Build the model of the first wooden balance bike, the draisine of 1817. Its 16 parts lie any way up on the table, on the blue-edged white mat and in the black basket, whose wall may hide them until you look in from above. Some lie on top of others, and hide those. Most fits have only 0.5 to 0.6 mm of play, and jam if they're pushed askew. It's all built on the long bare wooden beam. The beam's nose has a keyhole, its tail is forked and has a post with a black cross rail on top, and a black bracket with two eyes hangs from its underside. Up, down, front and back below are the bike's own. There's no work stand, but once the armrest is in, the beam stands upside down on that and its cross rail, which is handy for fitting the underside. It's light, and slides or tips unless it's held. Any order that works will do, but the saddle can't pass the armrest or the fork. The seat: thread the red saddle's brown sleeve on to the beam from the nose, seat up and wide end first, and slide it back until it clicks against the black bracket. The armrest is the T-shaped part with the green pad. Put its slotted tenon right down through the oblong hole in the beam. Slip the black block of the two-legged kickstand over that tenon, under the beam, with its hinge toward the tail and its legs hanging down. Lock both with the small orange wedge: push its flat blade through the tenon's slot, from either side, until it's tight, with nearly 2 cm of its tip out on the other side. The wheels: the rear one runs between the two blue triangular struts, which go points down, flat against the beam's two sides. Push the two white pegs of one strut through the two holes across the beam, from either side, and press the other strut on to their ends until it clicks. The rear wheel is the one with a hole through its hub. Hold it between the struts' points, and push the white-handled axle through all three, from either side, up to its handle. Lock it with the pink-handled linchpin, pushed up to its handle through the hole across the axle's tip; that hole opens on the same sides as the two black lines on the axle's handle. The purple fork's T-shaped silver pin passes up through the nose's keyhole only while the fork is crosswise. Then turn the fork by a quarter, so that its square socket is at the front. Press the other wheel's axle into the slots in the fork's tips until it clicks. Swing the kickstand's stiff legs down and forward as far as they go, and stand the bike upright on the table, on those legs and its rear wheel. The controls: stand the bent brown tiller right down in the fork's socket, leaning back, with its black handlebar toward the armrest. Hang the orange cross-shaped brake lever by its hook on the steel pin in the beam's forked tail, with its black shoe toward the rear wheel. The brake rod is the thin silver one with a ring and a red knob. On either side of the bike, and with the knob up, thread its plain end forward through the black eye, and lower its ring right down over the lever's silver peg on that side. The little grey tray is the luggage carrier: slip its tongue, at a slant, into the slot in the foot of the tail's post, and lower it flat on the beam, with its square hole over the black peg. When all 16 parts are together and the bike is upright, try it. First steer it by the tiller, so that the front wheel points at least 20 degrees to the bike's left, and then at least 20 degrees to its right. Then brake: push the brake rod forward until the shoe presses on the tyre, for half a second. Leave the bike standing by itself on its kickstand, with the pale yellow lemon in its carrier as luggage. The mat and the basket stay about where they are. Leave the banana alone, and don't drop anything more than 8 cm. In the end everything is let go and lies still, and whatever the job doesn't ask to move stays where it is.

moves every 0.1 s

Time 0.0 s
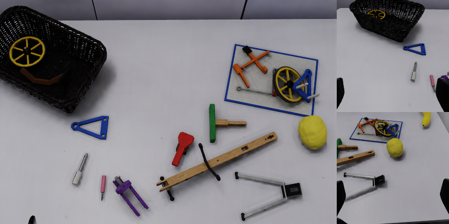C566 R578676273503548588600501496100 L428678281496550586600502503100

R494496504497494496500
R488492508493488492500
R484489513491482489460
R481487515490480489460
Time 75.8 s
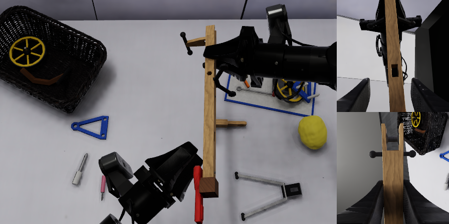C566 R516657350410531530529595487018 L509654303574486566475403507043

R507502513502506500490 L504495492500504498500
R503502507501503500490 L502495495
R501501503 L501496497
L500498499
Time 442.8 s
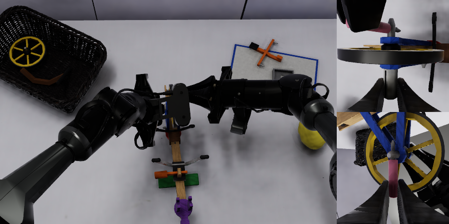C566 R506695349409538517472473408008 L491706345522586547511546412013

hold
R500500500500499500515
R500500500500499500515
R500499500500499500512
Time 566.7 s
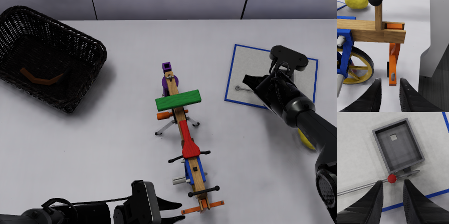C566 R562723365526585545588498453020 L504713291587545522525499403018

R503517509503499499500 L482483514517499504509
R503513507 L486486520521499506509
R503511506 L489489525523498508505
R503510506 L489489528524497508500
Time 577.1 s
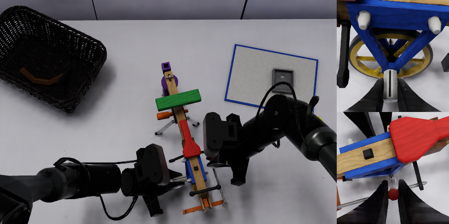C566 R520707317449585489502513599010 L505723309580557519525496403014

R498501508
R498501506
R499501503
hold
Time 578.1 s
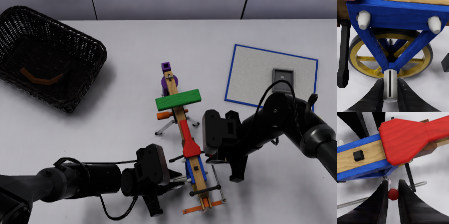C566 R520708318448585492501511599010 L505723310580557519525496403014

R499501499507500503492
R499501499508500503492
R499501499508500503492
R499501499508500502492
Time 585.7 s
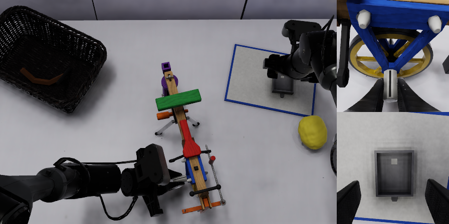C566 R570721374502596527599502487067 L505723310580557519525496403013

R502519506499501499500
R502515505
R501510505
R500507505
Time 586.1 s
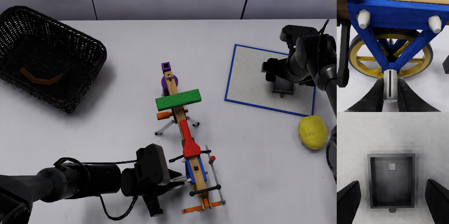C566 R571727375503597526599501486067 L505723310580557519525496403013

R499507505
R499507505
R500505504
R500504504
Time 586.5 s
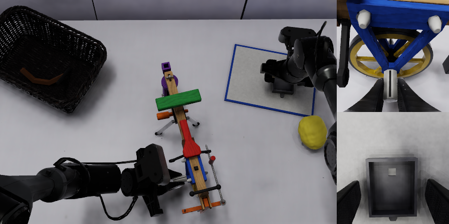C566 R571729376503597526599501486067 L505723310580557519525496403013

R499505504
R500504504
R500502503501499500460
R500500502501499500460
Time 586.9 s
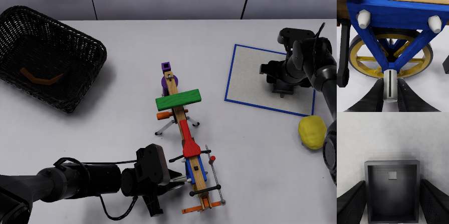C566 R571731377503597526599501486053 L505723310580557519525496403013

R500498502501500500460
R500498501501500500460
R500499501500500500460
R500499501500500500460
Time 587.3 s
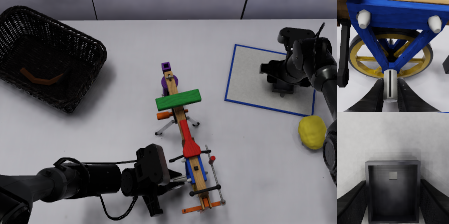C566 R571731377503596527599501486051 L505723310580557519525496403013

hold
hold
hold
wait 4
R498491498
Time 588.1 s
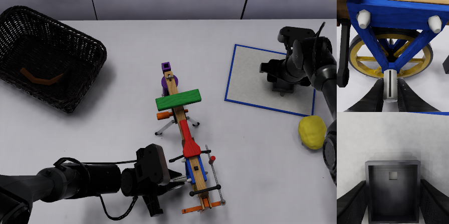C566 R571730377503596527599501486051 L505723310580557519525496403013

R496481498
R489468496501499500490
R482456494502498499490
R470447490503497499490
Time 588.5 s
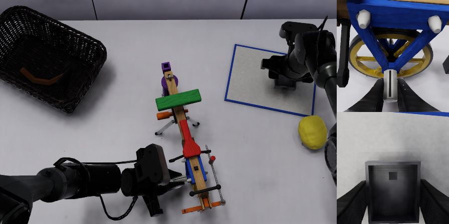C566 R569722376504597526599500486051 L505723310580557519525496403013

R458445485503496499490
R453445479504496499490
R453446475504496499490
R455450470504496498490
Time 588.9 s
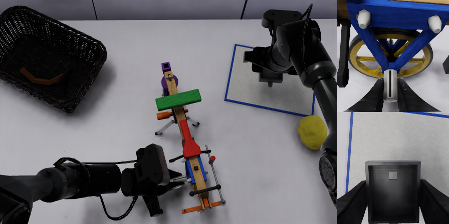C566 R555705371504595530600499491051 L505723310580557519525496403013

R455455466503496498490
R459466465503496499490
R463475466503496499490
R466481467503496499490
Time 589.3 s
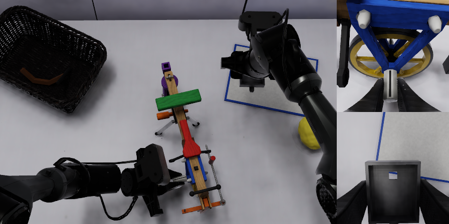C566 R542694362504594534600497495051 L505723310580557519525496403013

R477488478502497500490
R479488477503497500490
R477487473503497500490
R473484469504496500490
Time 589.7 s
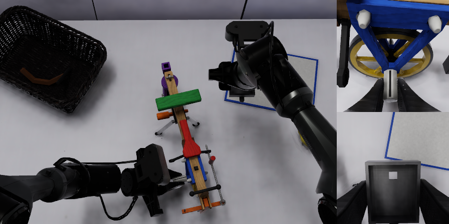C566 R535690354504593536600496498051 L505723310580557519525496403013

R477486478504496501490
R478487476504496501490
R479487472504496501490
R476485466505496501490
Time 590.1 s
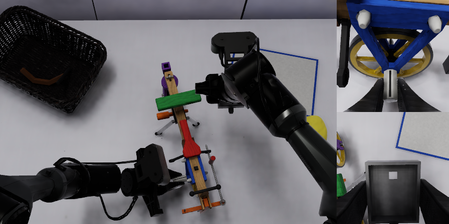C566 R528686346503592538600496502051 L505723310580557519525496403013

R480487475505496502490
R481489474505496503490
R481491470505495503490
R479491464505494502490
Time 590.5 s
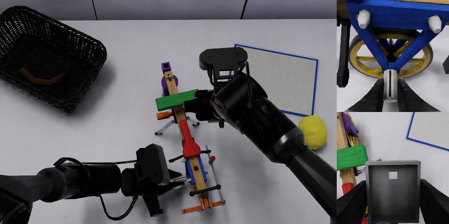C566 R522683335500590543600497507051 L505723310580557519525496403013

R477499461505492503490
R479507461504491503490
R481514462504491503490
R486510475503494503490
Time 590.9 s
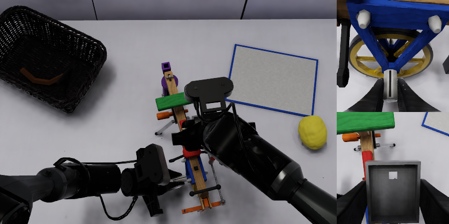C566 R516686325495589545599498514051 L505723310580557519525496403013

R488510475503493503490
R489510475503493503490
R490512473502493503490
R490509478502494503490
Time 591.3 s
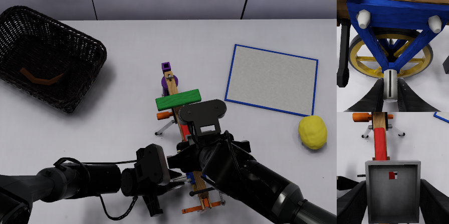C566 R514690317492589545598499520051 L505723310580557519525496403013

R493509483502495503490
R495509487502496503490
R496510489501497502490
R496508490501497502490
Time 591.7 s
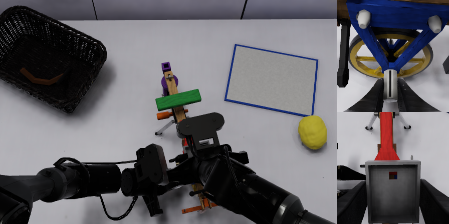C566 R513694314490588546597500523051 L505723310580557519525496403013

R496505492501498502490
R496505494
R497505495
R497507495
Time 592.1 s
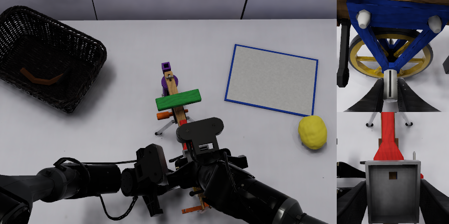C566 R513696313489588546597500523051 L505723310580557519525496403013

R497508494
R497505495
R497502496
R497501496
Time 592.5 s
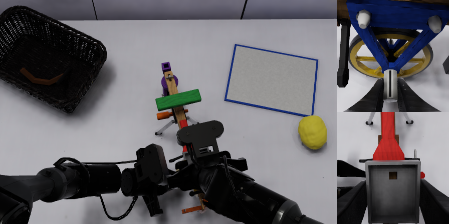C566 R513697312489588546597500523051 L505723310580557519525496403013

R497501496
R497501497
R497501497
R498500497
R499499498
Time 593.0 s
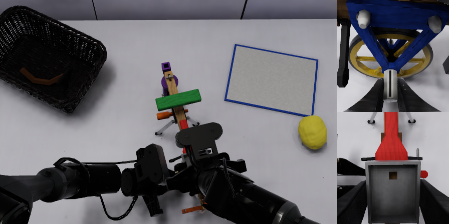C566 R513698311488588546597501524051 L505723310580557519525496403013

hold
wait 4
R500501499498500499490
R501503499497501499490
R501504498496501499490
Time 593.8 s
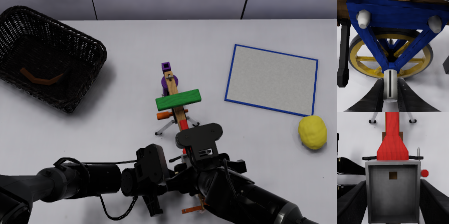C566 R513698311487588546597502525051 L505723310580557519525496403013

R501504497495501498490
R501504498496501498490
R501504499497501498490
R502504500498501498490
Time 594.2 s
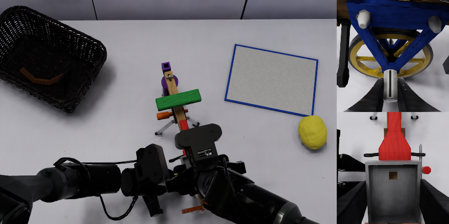C566 R512698310487589544597502525051 L505723310580557519525496403013

R502503500
R502503500
R501503500
R501503500
hold
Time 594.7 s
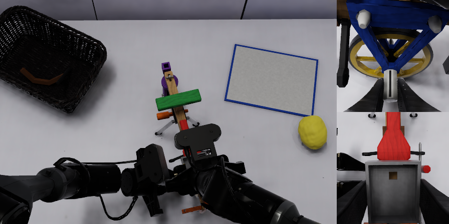C566 R513698310489590543597501524051 L505723310580557519525496403013

hold
hold
hold
R501501499498500500490
R501502497497500499490
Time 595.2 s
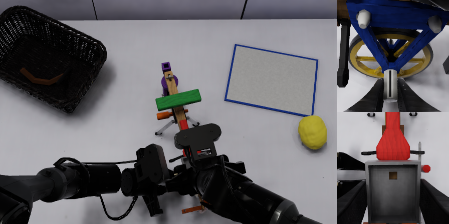C566 R513699310489590542597501524051 L505723310580557519525496403013

R501502496497500499490
R501502495497500499490
R501502495
R502502495497500499490
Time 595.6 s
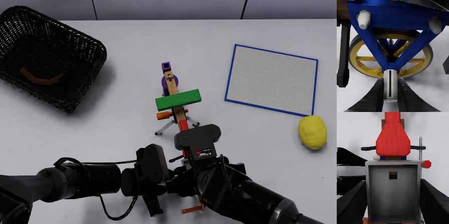C566 R513699309489591539597501524051 L505723310580557519525496403013

R501501497
R501501497
hold
hold
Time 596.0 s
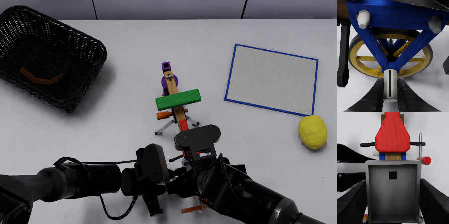C566 R513699308490592538597501524051 L505723310580557519525496403013

hold
R500501500498500499490
R500502500496500499490
R500502500495500498490
R500503500495500498490
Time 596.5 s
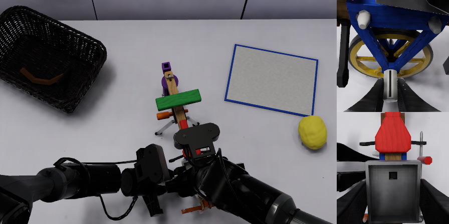C566 R513700308491594534597500524051 L505723310580557519525496403013

R500503500495500498490
R500503500494500498490
R500503500494500498490
R500503500494500498490
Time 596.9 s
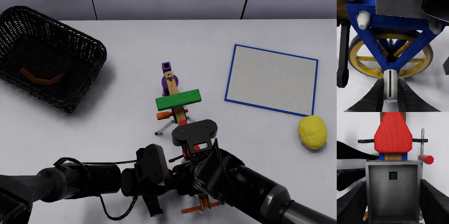C566 R513700308493596528597500524051 L505723310580557519525496403013

R500502500496500499490
hold
hold
hold
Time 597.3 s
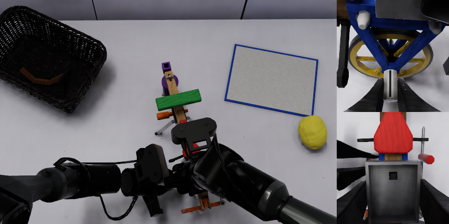C566 R513701308494596526597500524051 L505723310580557519525496403013

hold
R500501500500500499514
R500501500500500500512
R500501500500500500510
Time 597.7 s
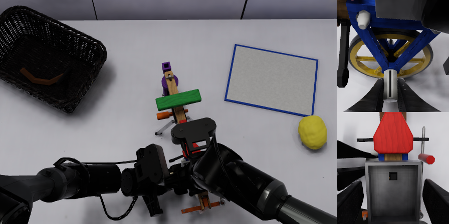C566 R513701308494597525597500524062 L505723310580557519525496403013

hold
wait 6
L500500500500500500514
L500500500500500500513
L500500500500500500511
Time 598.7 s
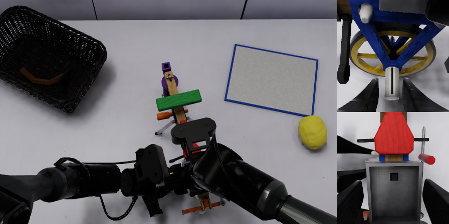C566 R513701308494597525597500524062 L504724310579558519526496403025

L502497500
L502496500
L502496500
L502496500
L502496500
L502496500
L502496500
L502497500
L501497500
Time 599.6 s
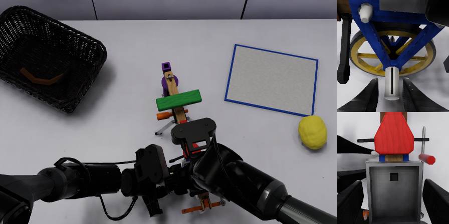C566 R513701308494597525597500524062 L504724310580558519526496403025

L501498500
hold
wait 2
L492493498
L483487496
